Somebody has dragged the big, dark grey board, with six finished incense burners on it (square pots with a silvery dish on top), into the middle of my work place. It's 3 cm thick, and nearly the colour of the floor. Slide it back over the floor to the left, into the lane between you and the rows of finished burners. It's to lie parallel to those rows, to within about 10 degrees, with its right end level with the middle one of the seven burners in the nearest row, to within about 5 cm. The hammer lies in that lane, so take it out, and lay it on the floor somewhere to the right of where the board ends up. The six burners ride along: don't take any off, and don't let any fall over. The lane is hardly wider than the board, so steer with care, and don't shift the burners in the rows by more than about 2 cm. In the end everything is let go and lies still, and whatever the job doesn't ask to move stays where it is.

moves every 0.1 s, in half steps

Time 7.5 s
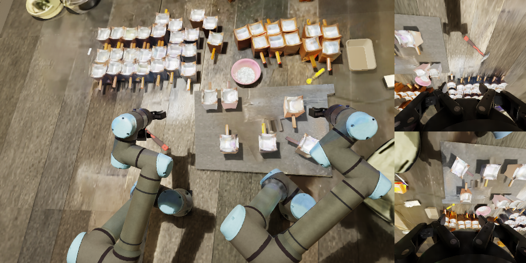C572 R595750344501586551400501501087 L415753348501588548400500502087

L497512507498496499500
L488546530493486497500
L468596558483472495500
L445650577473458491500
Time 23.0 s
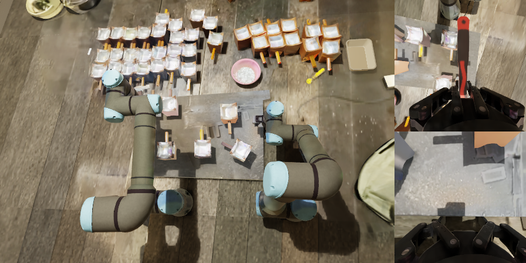C572 R548855355495600500504500600087 L391778364500600500401500486025

R465500496 L510484506500510500490
R465498496 L511486505500510500490
R463498496 L511486505500510500490
R463498496 L509484504500508500490
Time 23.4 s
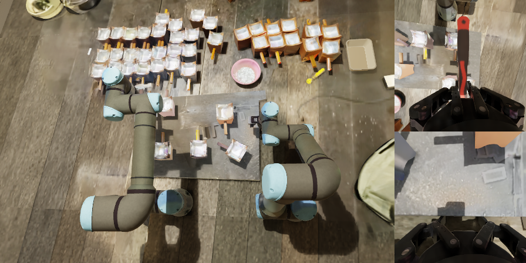C572 R542855354495600500504500600087 L393775365500600500400500492025

R463500496 L508484506500508500490
R465500496 L508486506500508500490
R465500496 L510486506500510500490
R465498496 L511486505498510499490
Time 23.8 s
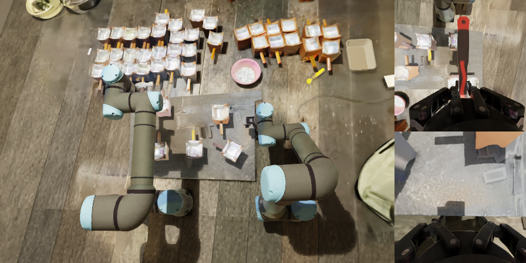C572 R536855353495600500504500600087 L394772365500600500400500498025

R465498496 L511486505498510499490
R465498496 L509486504500508500490
R465498496 L510486506500508500490
R465498496 L508484506500510500490
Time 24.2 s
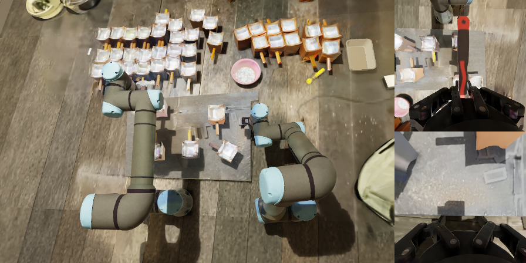C572 R531854353495600500504500600087 L396769366500600500400500503025

R465500496 L510484506500510500490
R465500496 L509486504500510500490
R465500496 L511486505500508500490
R462498497 L508486506500508500490
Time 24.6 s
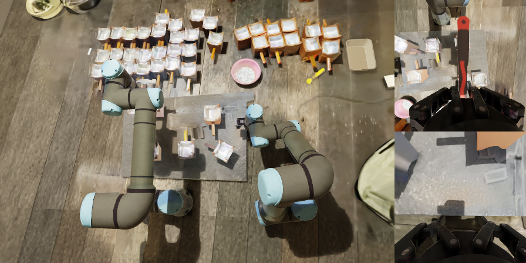C572 R525854352495600500504500600087 L397766367500600500400500509025

R463498496 L510486506500508500490
R463498496 L510486506497510501490
R465498496 L511486505497510501490
R464498498 L508486506500510500490
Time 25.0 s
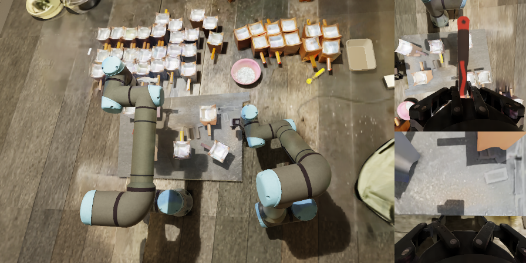C572 R519854351495600500504500600087 L399763367500600500401500514025

R467498497 L509486504500508500490
R468500498 L509486504500508500490
R471500497 L509486504500508500490
R477500497 L507492505500506500490
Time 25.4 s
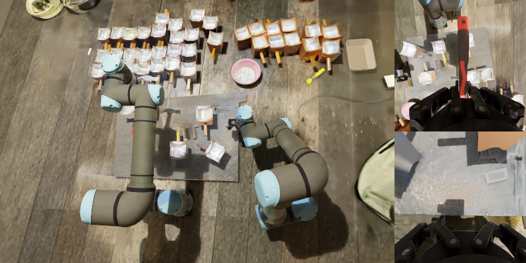C572 R514854351495600500504500600087 L400760368500600500402500519025

R490488498 L508490506500508500490
R500476500 L508488506498508499490
R506466500 L508484506500510500490
R508466501 L510486506500508500490
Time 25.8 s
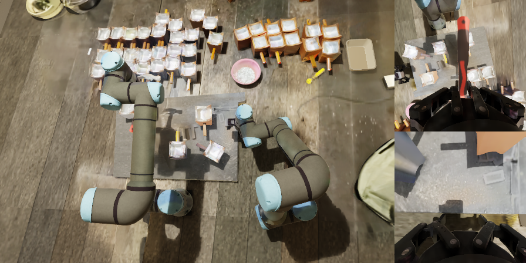C572 R514850351495600500504500600087 L401757369500600500403500524025

R510466502 L511486505500510500490
R508468501 L509484504500508500490
R506478502 L507492503498506499490
R501490503 L505498504
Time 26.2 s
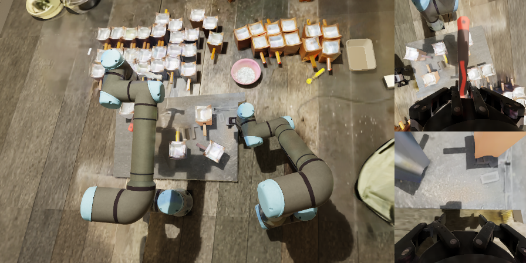C572 R515845350495600500504500600087 L402755369500600500404500528025

L503504503
hold
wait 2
R510496506
R535484519500504500500
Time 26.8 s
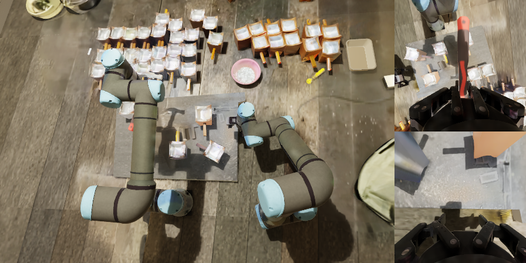C572 R516845351495600500504500600087 L402755369500600500404500528025

R574466535500510500500
R614446549501518498500
R649430553501522498500
R681418548501526498500
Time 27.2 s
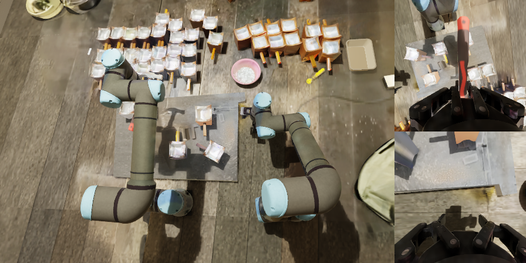C572 R538835360496600501516500599087 L403755369500600500404500528025

R706406535501530498500
R722400513500534496500
R728394488500536496500
R727394459499536497500
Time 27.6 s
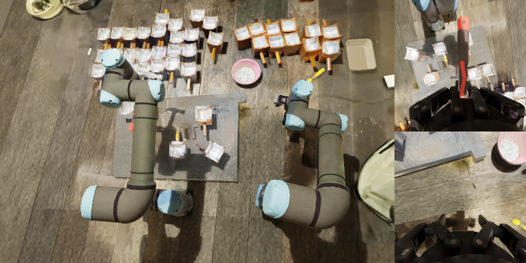C572 R578817361498600501536500593087 L403755369500600500404500528025

R715394435499534497500
R695400414499534497500
R670406401499532497500
R640416395499530497500
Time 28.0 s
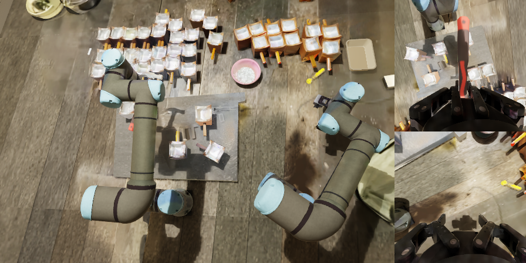C572 R613799345499600501555500583087 L403755369500600500404500528025

R611426398499526497500
R582442410499522497500
R557456430500516500500
R533474457500508500500
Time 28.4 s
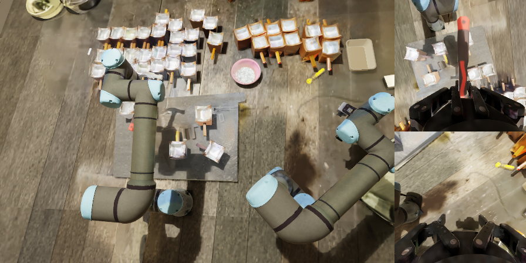C572 R627789330500600500566500576087 L403755369500600500404500528025

R514488482
R503498497
hold
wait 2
L511504511500504500490
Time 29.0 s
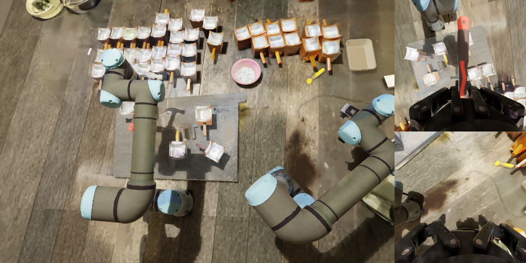C572 R628788329500600500566500575087 L403755370500600500404500528025

L546522545500512500490
L601546591502526501490
L663574630502538501490
L723602648500550500490
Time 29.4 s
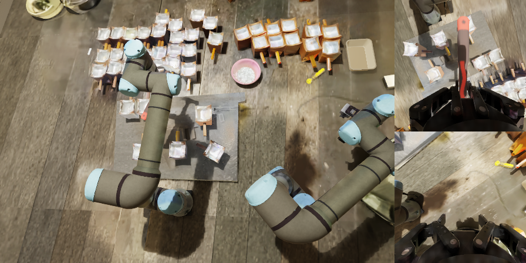C572 R628788329500600500566500575087 L424765387500600500411500545025

L781630643500556500490
L696590587500538500490
L722604565500542500490
L772634549500550500490
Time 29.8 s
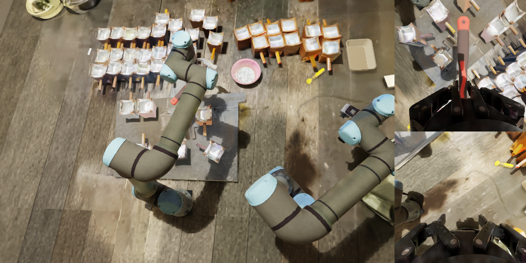C572 R628788329500600500566500575087 L466786404500600500427500569025

L744620537500544500490
L743626502500542500490
L771644473502546501490
L743630472502542501490
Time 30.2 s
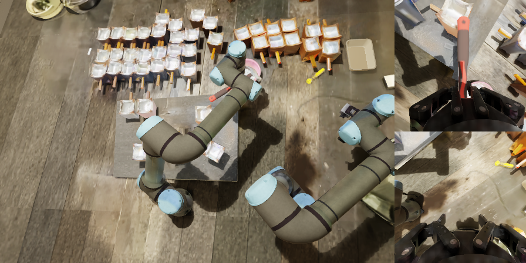C572 R628788329500600500566500575087 L517812404500600500451500587025

L712624447500538500490
L710630426500538500490
L687612430500534500490
L640594432500526500490
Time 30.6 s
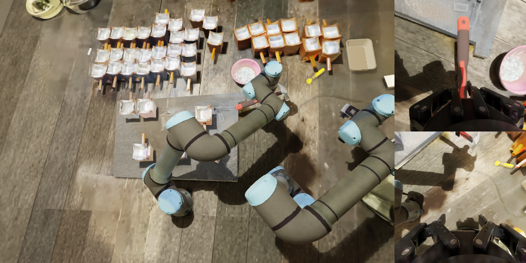C572 R628788329500600500566500575087 L551833392500600500471500596025

L614578439501522498490
L616580433501522498490
L547534470500510500490
L510506496
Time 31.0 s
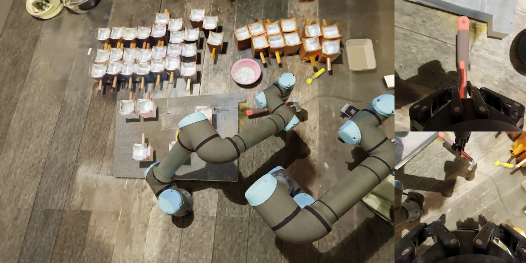C572 R628788329500600500566500575087 L566844383500600500481500598025

hold
hold
hold
L499510502
L499524502
